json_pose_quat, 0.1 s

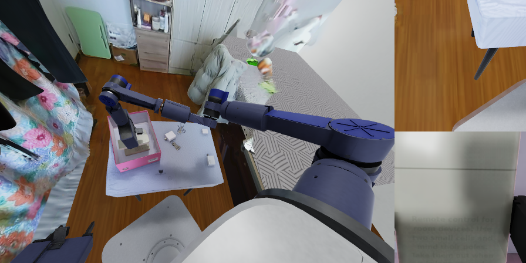R 566 -129 112, -4 -14 -99, -97 22 1, 52. L 346 160 117, 54 -34 -77, -53 -85 1, 82. Base. Head -40 62. Camera 205 -47 746, 31 -51 -80, -59 -76 25
{"right": {"position": [0.566, -0.129, 0.112], "rotation": [0.059, 0.621, -0.780, 0.042], "gripper": 0.052}, "left": {"position": [0.346, 0.160, 0.117], "rotation": [0.096, 0.905, -0.257, 0.325], "gripper": 0.082}, "base": [0.000, 0.000, 0.000], "head": [-0.700, 1.081]}

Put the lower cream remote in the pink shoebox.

{"right": {"position": [0.567, -0.128, 0.101], "rotation": [0.059, 0.621, -0.781, 0.042], "gripper": 0.041}}
